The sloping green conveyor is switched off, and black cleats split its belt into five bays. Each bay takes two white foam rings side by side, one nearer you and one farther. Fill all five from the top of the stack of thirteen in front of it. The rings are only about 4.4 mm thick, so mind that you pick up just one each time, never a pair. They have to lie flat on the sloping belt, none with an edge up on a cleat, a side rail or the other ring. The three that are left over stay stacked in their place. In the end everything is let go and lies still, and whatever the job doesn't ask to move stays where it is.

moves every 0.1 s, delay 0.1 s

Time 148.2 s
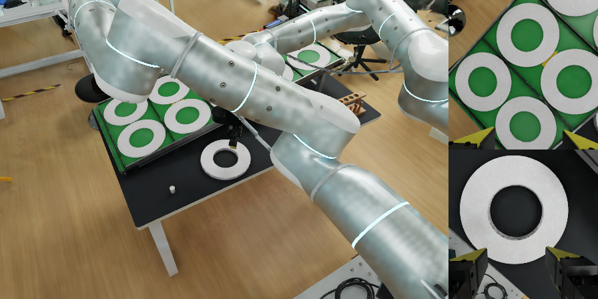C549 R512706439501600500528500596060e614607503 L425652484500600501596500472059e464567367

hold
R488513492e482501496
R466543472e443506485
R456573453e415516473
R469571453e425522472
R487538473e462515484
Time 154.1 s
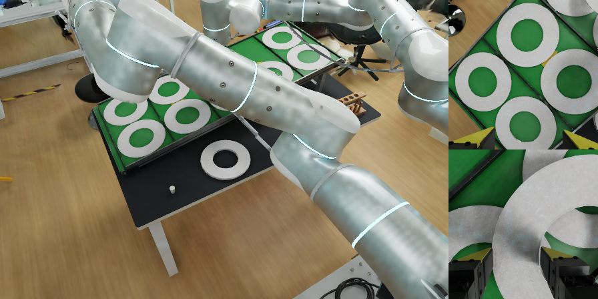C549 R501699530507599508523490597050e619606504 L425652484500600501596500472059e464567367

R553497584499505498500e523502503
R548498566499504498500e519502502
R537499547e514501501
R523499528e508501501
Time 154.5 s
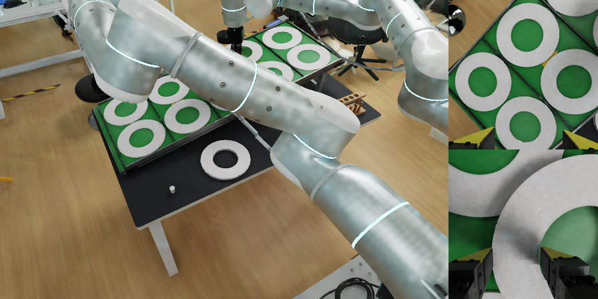C549 R520697561510599507525491596050e627607505 L425652484500600501596500472059e464567367

R510500512e503501500
R502500502
hold
hold
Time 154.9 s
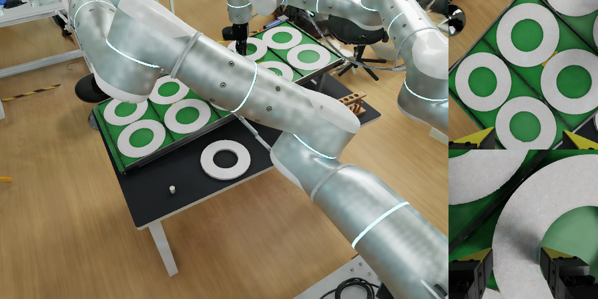C549 R524697565511599507527491596050e629607505 L425652484500600501596500472059e464567367

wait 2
R500505500
R501509501
R503511500
R502510500
R501509500
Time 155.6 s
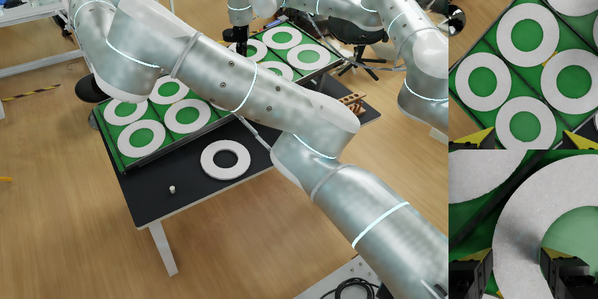C549 R525700566510599507527491596050e629608505 L425652484500600501596500472059e464567367

R500507499
R500505499
R499504500
R499503500499500500514
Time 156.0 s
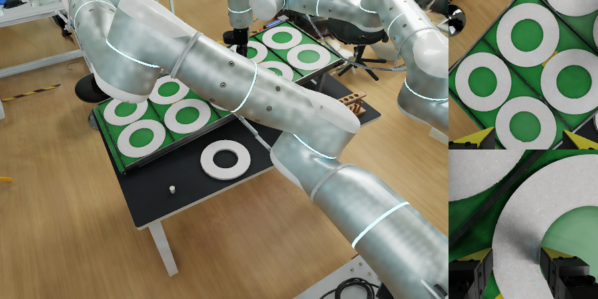C549 R525702566511599507527491596050e629609505 L425652484500600501596500472059e464567367

R499501500500500500511
R500500500500500500505
hold
hold
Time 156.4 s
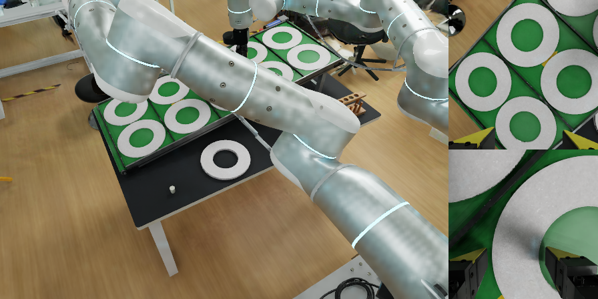C549 R525703566510599506527491596060e629609505 L425652484500600501596500472059e464567367

hold
R500495499
R499489499
R497485500
R496484500
R498490500
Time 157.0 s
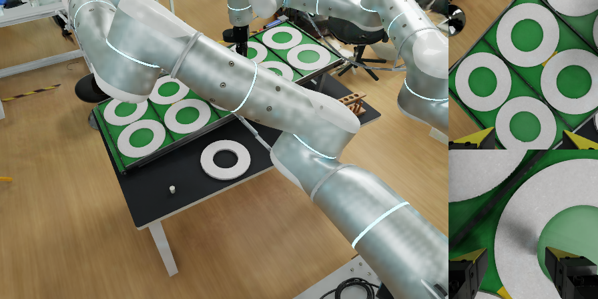C549 R525699565511599506527491596060e629608505 L425652484500600501596500472059e464567367

R498496500
hold
hold
R507489500499501500500e507495500
R525458500496502502500e528484498
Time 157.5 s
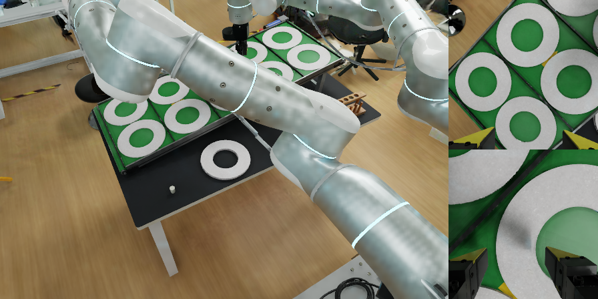C549 R525697565511599506527492596060e631606505 L425652484500600501596500472059e464567367

R545414500494503506500e553469494
R559375500496504509500e571456486
R562356493500502509500e573449477
R552366483503499508500e561452473
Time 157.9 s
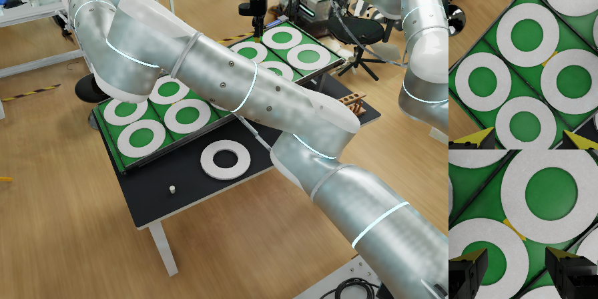C549 R544664562506600497530501595060e648595502 L425652484500600501596500472059e464567367

R532406483504498505500e540466478
R514457492503499503500e518485489
R503490497
hold
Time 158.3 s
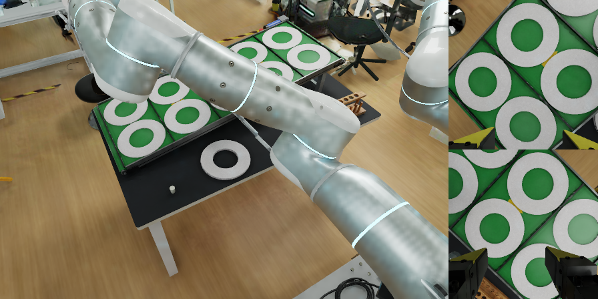C549 R555633557500600500529500596060e662583495 L425652484500600501596500472059e464567367

hold
hold
hold
hold
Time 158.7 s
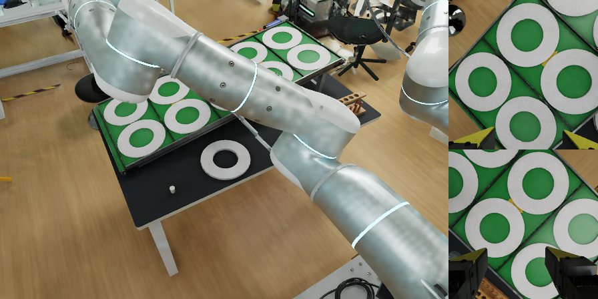C549 R555634557500600500528500596060e663583495 L425652484500600501596500472059e464567367

hold
hold
hold
hold
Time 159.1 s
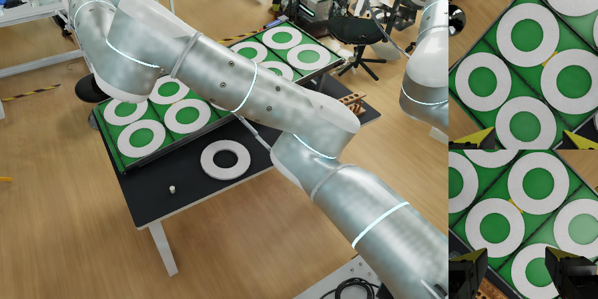C549 R555634557500600500528500596060e663583495 L425652484500600501596500472059e464567367

hold
hold
hold
hold
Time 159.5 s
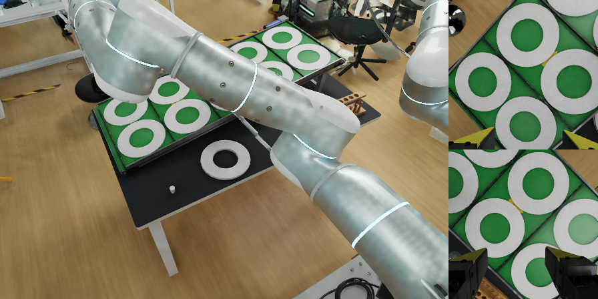C549 R555634557500600500528500596060e663583495 L425652484500600501596500472059e464567367

done
